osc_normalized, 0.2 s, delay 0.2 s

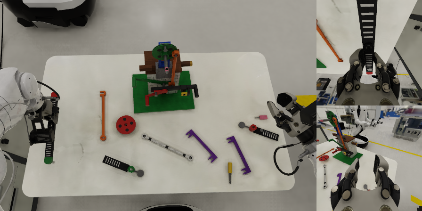R 452 -315 261, 87 49 -3, 49 -87 0, 39. L 505 425 89, 0 0 -100, -3 100 0, 25. Camera 186 53 897, 39 -2 -92, -6 -100 0

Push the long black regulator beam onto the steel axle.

[0.000, 0.000, 0.000, 0.000, 0.000, 0.000, 0.37, 0.004, -0.001, 0.003, -0.003, -0.001, 0.003, 1.00]
